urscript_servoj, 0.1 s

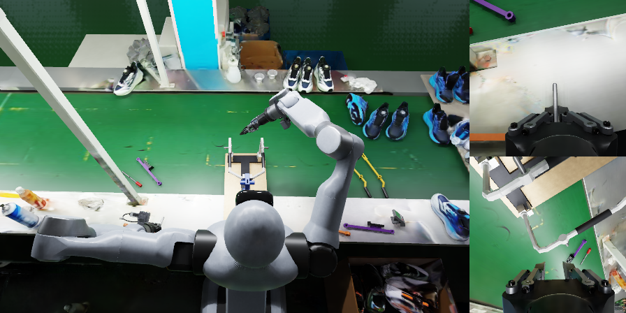R joints -118 -77 61 63 -61 25 53, 608 29 307, 1 67 -74, -88 36 32, 29. L joints 53 26 47 -126 -84 -6 -10, 225 437 29, 45 -7 -89, -19 -98 -2, 8. Camera -192 33 1330, 54 2 -84, 3 -100 -1
servoj([-2.0598, -1.3494, 1.0563, 1.1067, -1.0701, 0.4289, 0.9195]) # right
rq_move(173) # right
servoj([0.9235, 0.4556, 0.8161, -2.2046, -1.4708, -0.1132, -0.1782]) # left
rq_move(233) # left

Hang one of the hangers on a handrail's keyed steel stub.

servoj([0.9040, 0.5588, 0.8039, -2.2564, -1.5023, -0.1079, -0.1285]) # left
rq_move(255) # left
